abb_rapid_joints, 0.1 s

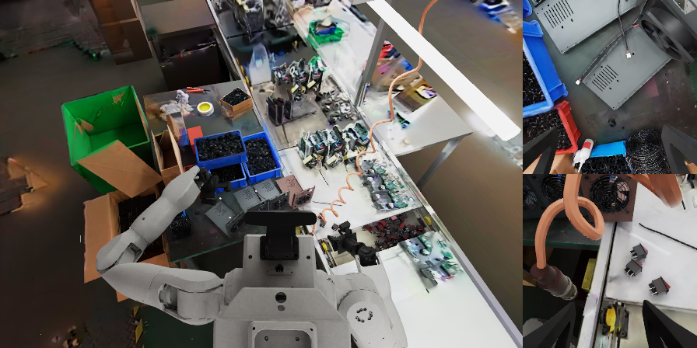R joints 40 -26 -13 129 -18 -35 27, 365 -268 151, 69 44 -58, 48 -87 -10, 57. L joints 33 61 -42 -109 -17 35 83, 520 287 227, 10 -14 -98, -100 0 -10, 89. Camera -175 23 1475, 55 3 -84, 3 -100 -2
T_ROB_R: MoveAbsJ [39.8,-26.4,-13.2,129.2,-18.3,-35.4,26.7], vmax, fine, tool0;
T_ROB_R: g_MoveTo 57.2;
T_ROB_L: MoveAbsJ [33.2,61.1,-41.6,-109.5,-17.2,35.2,82.7], vmax, fine, tool0;
T_ROB_L: g_MoveTo 89.3;

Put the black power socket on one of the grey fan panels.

T_ROB_R: MoveAbsJ [38.2,-31.4,-14.2,125.1,-19.9,-32.6,33.0], vmax, fine, tool0;
T_ROB_R: g_MoveTo 58.6;
T_ROB_L: MoveAbsJ [33.9,59.3,-39.7,-105.0,-15.9,31.7,80.5], vmax, fine, tool0;
